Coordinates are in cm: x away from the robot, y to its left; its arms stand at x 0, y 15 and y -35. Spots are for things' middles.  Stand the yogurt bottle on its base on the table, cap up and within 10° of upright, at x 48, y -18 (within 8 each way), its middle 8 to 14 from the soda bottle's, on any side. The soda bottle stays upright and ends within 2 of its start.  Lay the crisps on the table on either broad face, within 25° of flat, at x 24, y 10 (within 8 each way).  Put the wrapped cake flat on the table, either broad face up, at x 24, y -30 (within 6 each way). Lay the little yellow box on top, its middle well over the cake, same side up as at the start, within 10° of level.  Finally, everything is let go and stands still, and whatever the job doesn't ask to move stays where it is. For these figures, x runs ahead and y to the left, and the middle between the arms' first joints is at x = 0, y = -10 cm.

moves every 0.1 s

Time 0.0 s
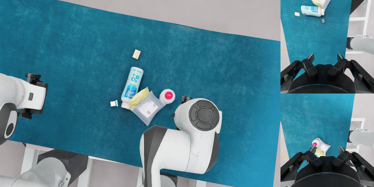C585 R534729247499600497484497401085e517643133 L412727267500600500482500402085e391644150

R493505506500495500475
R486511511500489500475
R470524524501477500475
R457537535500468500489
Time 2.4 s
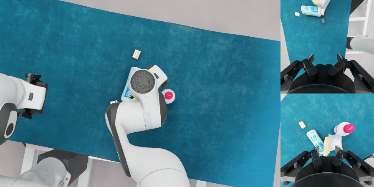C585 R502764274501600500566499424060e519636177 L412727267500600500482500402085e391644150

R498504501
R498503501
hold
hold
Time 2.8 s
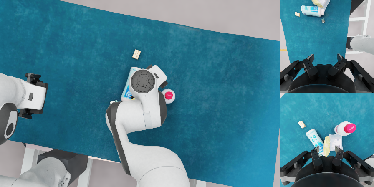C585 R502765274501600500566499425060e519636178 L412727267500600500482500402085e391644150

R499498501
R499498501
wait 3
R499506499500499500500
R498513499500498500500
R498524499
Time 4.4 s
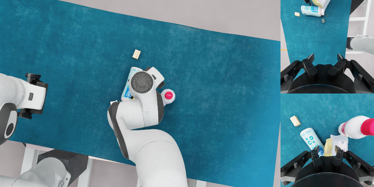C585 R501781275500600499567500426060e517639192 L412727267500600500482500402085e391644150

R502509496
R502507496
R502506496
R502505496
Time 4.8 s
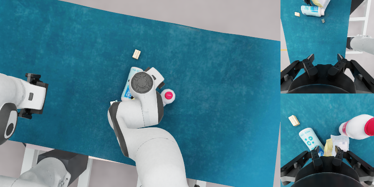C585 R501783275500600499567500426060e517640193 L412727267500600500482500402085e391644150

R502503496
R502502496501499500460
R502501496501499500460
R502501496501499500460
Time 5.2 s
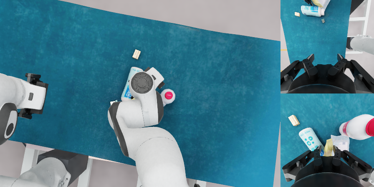C585 R501783275500600499568500426038e517640194 L412727267500600500482500402085e391644150

R502501495500500499460
R502501495500500499469
R502501495500500499477
R502501495500500499477
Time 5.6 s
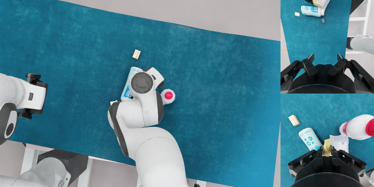C585 R501783275500600499568500427023e517640194 L412727267500600500482500402085e391644150

R502501495500500499477
R502501495
R502501495
R502501495
R502501495
R502501496
R502501496
R502500496
R502500497
R502500497
R502500497
R502500497
R502500497
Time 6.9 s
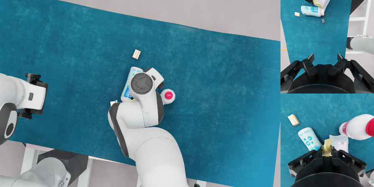C585 R501783275500600500568500427023e517640194 L412727267500600500482500402085e391644150

R502500497
R501500497
R501500497
R501500498
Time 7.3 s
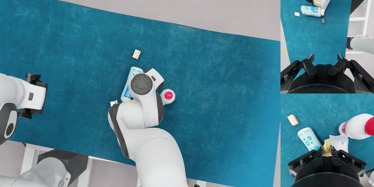C585 R501783274500600500568500427023e517639193 L412727267500600500482500402085e391644150

hold
R500489499
R500479500
R499459502
R497440504
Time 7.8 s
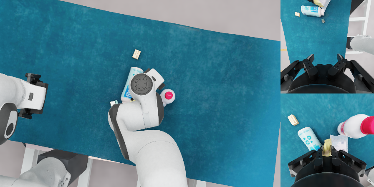C585 R501780273501600499568499427023e517639190 L412727267500600500482500402085e391644150

R496436506
R495438507
R495456506
R495473506
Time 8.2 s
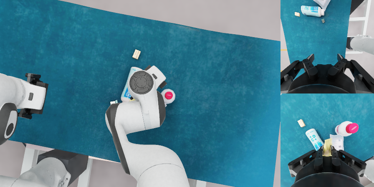C585 R502766274501600500568499426023e519636179 L412727267500600500482500402085e391644150

R494486506
R494492505
R494493505
R494493506
R494493506
R494493506
R494493506
R494493506
R494492506
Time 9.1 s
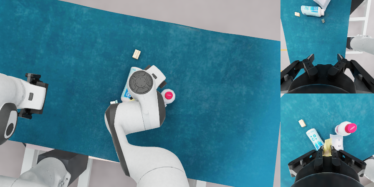C585 R501765274501600500568499427023e519636178 L412727267500600500482500402085e391644150

R495493506
R496496505
R497498503
R497500502
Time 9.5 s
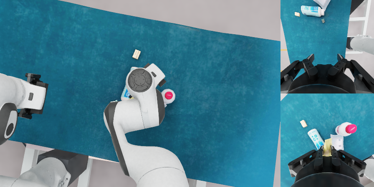C585 R501763275501600500568499427023e519636178 L412727267500600500482500402085e391644150

R498500501
R498500501
R498500501
R497500502
R498500502
R497500502
R497500502
R497500502
R497500502
R487494499501496505490
R476489496501492508490
R455478489503482515490
R439467482505475520490
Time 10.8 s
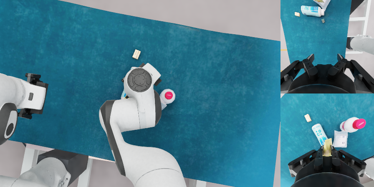C585 R492761274491600500574506433023e519636177 L412727267500600500482500402085e391644150

R427463477507469523490
R424463472509467525490
R423473470509465526490
R424485469509465527490
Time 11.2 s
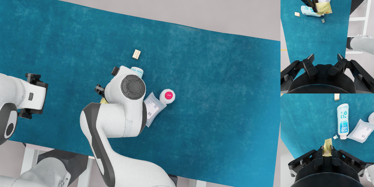C585 R464751268464593499586533461023e519635171 L412727267500600500482500402085e391644150

R428501470509466526490
R431513472508466525490
R436531477508468523490
R438545482507470522490
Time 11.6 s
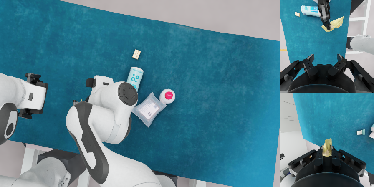C585 R440752256440579489580560494023e516636176 L412727267500600500482500402085e391644150

R442557490507473520490
R444565495506475518490
R454565500506479514490
R462561502505483512490
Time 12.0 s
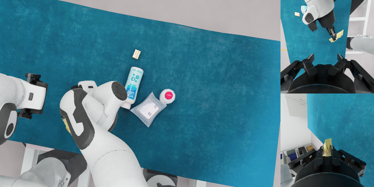C585 R423768251430567476566574516023e504641192 L412727267500600500482500402085e391644150

R476552505504489508490
R487544507504494505490
R496533508503497502490
R501525508503499501490
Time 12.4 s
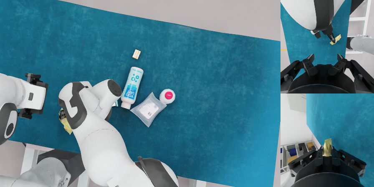C585 R417781250429564471561577521023e496648203 L412727267500600500482500402085e391644150

R503518507503500501490
R504515507503500501490
R505513506503500501490
R506513506503500500490
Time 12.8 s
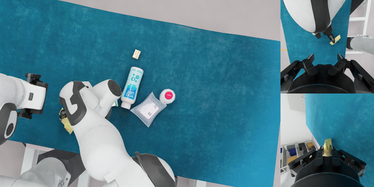C585 R417784251429564471560577521023e494650206 L412727267500600500482500402085e391644150

R506511506503500500490
R506509506503500500490
R506508507503500500536
R506507507503500500536
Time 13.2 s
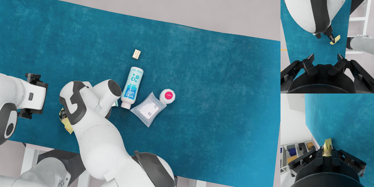C585 R417785251429564471560577521026e494651206 L412727267500600500482500402085e391644150

R506507507503500500536
R506507506503500500528
R506508506503500500516
R507508506
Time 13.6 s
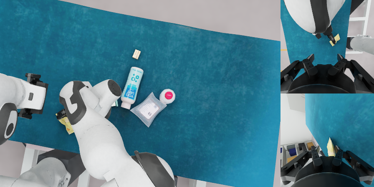C585 R417784251429564471560577521058e494651206 L412727267500600500482500402085e391644150

R507508506
R507508506503500500500
R507508506
R507508506
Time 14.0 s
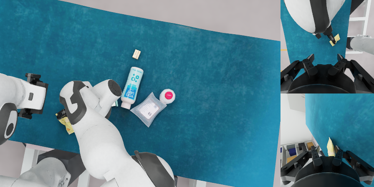C585 R417785251429564471560577522058e494651206 L412727267500600500482500402085e391644150

R506507506
R505506504
R502503503
R500501502
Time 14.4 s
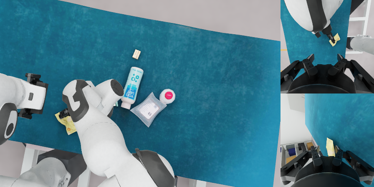C585 R418786252428564472560577522058e494651207 L412727267500600500482500402085e391644150

hold
hold
hold
hold
hold
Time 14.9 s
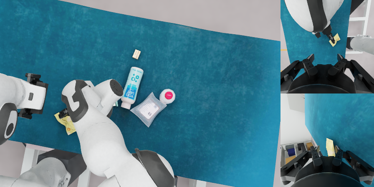C585 R418787252429564472560577523058e494651207 L412727267500600500482500402085e391644150

hold
hold
R513499505
R525499509
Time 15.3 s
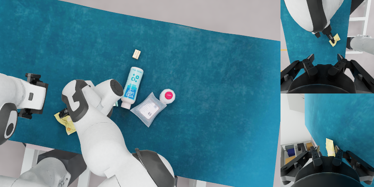C585 R419787253429565473560576523058e494651208 L412727267500600500482500402085e391644150

R539499514
R549498515
R552483510499497500500
R550468505499495500500
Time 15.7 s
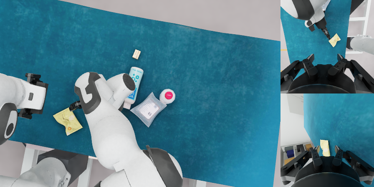C585 R431787261428565475561576523058e498651209 L412727267500600500482500402085e391644150

R552459497505484498527
R555454490511473495527
R560457484516463493527
R563462481520457492515
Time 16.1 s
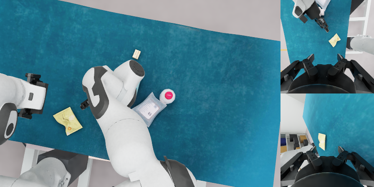C585 R446777263440573466555568549083e505646204 L412727267500600500482500402085e391644150

R565471480521454492500
R567478480522453491500
R568486480522452491500
R569490480522452491500
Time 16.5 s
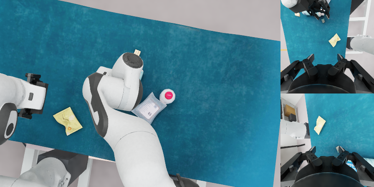C585 R464772262466586463527547584085e510641196 L412727267500600500482500402085e391644150

R569494482522453490500
R570496484524453490500
R569498484524453490500
R569499484525453491500
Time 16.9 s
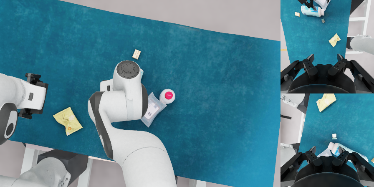C585 R483772262491596475484523596085e515638187 L412727267500600500482500402085e391644150

R569501483525453491500
R568503483525453491500
R560508482521459493500
R551513483518464494500
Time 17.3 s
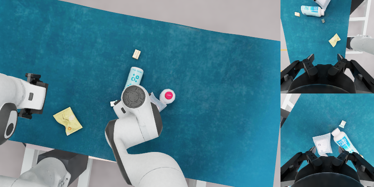C585 R502775261507600499443504582085e520636177 L412727267500600500482500402085e391644150

R534520485511476496500
R521525488506486498500
R510523491503493499500
R506522495501496499500
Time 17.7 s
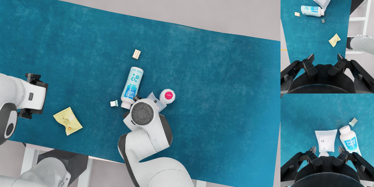C585 R508781259508599509431499573085e522636177 L412727267500600500482500402085e391644150

R505517496
R505512496
R505507497
R505503498
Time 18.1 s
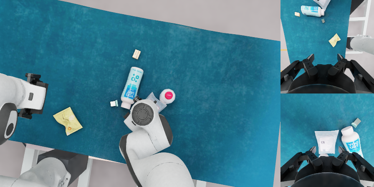C585 R508784259508599508430500571085e521636181 L412727267500600500482500402085e391644150

R504502498
R503501498
R503501498
R503501498
R503502498
R503501498
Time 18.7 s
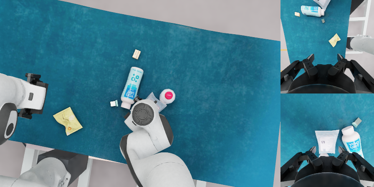C585 R509784259508599508430500571085e521636181 L412727267500600500482500402085e391644150

R502501498
R501501498
R501501498
R501501498
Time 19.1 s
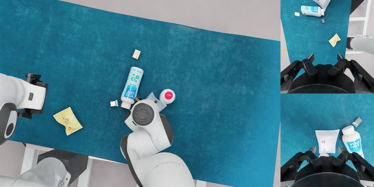C585 R509784259509599509430500571085e521636181 L412727267500600500482500402085e391644150

R501501498
R500501497
R499501497
R499501497
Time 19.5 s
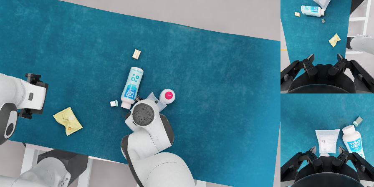C585 R510784259509599509430500572085e521636181 L412727267500600500482500402085e391644150

R499501498
R499501498
R499509499
R500516500
R501523501
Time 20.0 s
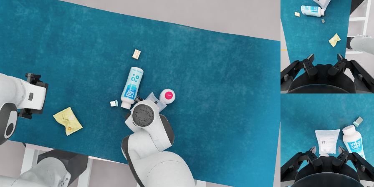C585 R509786258509599509430499571085e521637183 L412727267500600500482500402085e391644150

R502528502
R503528503
R504525505
R503519507
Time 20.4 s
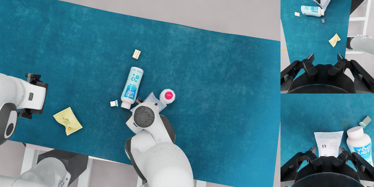C585 R510793257508599509430500571085e519639191 L412727267500600500482500402085e391644150

R503515509
R502511510
R502509509
R502507509
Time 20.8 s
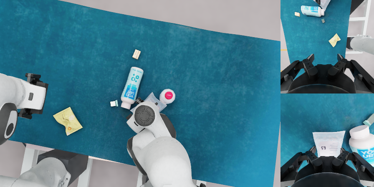C585 R510797258508599508430500572085e518640196 L412727267500600500482500402085e391644150

R502506508
R501504508
R500502507
R500501507500500499460
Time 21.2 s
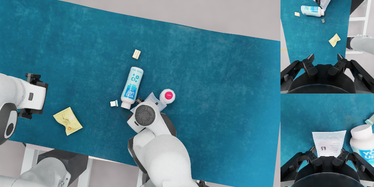C585 R511798258508599508430500572085e517641198 L412727267500600500482500402085e391644150

R500501507500500500460
R500500507500500500460
R500501507500500499460
R500501506500500499460
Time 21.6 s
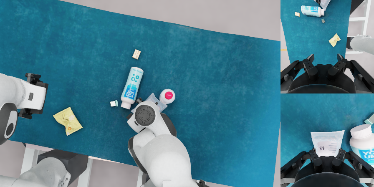C585 R511798258508599509430500572069e517641198 L412727267500600500482500402085e391644150

R500501506500500499460
R500501506500500499460
R500501506
R500501506
R500501506
R500501506
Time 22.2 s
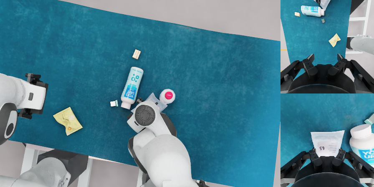C585 R510797258508599509430499572069e517641198 L412727267500600500482500402085e391644150

R500501506
R501501505
R501501503
R501502501
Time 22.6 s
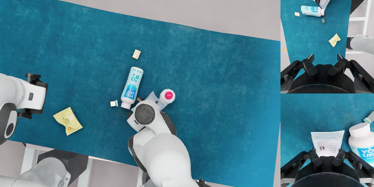C585 R511797260508599509430499572069e517641198 L412727267500600500482500402085e391644150

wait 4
R498497496
R496493492
R494481489
R492469486
R492463485
R491459485
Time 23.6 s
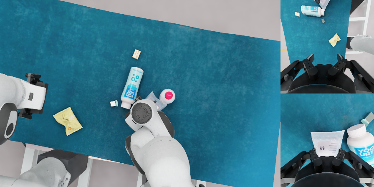C585 R509794259510599508431502572069e518640194 L412727267500600500482500402085e391644150

R494466485
R496475484
R498483484
R498488485
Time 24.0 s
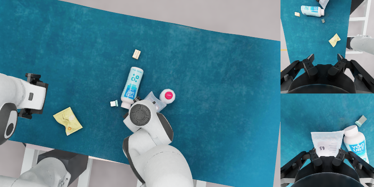C585 R509789259511599509431501572069e519638187 L412727267500600500482500402085e391644150

R498490486
R498490487
R498490488
R498490488
R498490488
R498490488
R498490488
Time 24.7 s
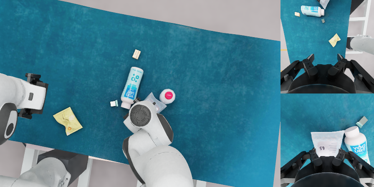C585 R509789257510599508431501572069e519637187 L412727267500600500482500402085e391644150

R498489491
R498488495
R498489500
R498491502
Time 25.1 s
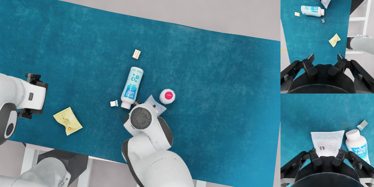C585 R508788254510599507430502572069e520637184 L412727267500600500482500402085e391644150

R499493503
R499494504
R499494504
R499494504
R499494504
R499494504
R499494504
R499495504
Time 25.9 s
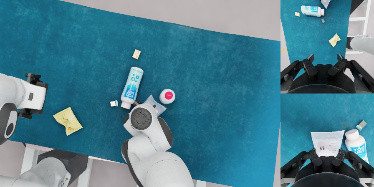C585 R508787255509599508430501572069e520637183 L412727267500600500482500402085e391644150

R499496503
R500498501
hold
hold
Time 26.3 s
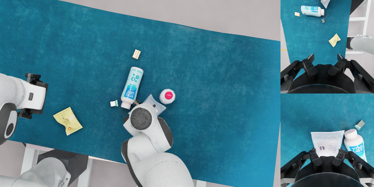C585 R508786255509599509430500572069e521636182 L412727267500600500482500402085e392644150

hold
R493501491499506500490 L510505506500496500473
R486501481498511499490 L519511513500491500473
R480502463496525498490 L540522526500482500475
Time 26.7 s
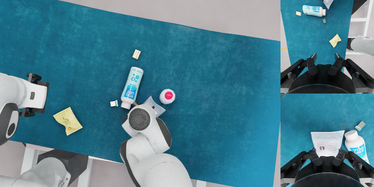C585 R507787252510599506435502576069e520636181 L414727269500600502487502401063e392643152

R476502448494537497490 L557533537499475500491
R494501447493544496490 L568541546497471500500
R514501453493547495490 L573544551496469499500
R533500470495541496490 L575544555496468499500
